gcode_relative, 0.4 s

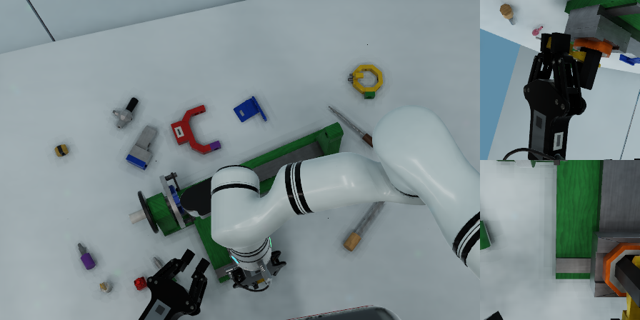R 178 -3 66, -22 -5 -97, 16 -99 1, 14. L 221 89 164, 68 -73 0, 70 65 -30, 21. Camera 112 49 1063, 26 -7 -96, -26 -97 0

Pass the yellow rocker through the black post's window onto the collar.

T1 G91 G1 X6.9 Y1.8 Z-1.7 A0.0 B0.0 C0.0 S0.0
T2 G91 G1 X0.0 Y0.0 Z0.0 A0.0 B0.0 C0.0 S21.8
